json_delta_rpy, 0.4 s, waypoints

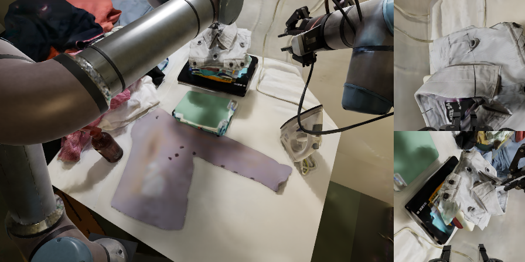R 637 -102 340, 62 44 -65, 53 38 76, 32. L 766 118 299, 35 -12 -93, -88 31 -37, 12. Camera 71 1 764, 49 18 -85, 19 -98 -9

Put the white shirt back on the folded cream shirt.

{"right": {"position": {"x": 0.0, "y": 0.3, "z": -0.1}, "rotation": {"roll": -0.1, "pitch": 0.0, "yaw": 0.0}, "grip": 0.37}, "left": {"position": {"x": 93.8, "y": 16.1, "z": -42.9}, "rotation": {"roll": 0.0, "pitch": 0.0, "yaw": 2.0}, "grip": 0.00}}
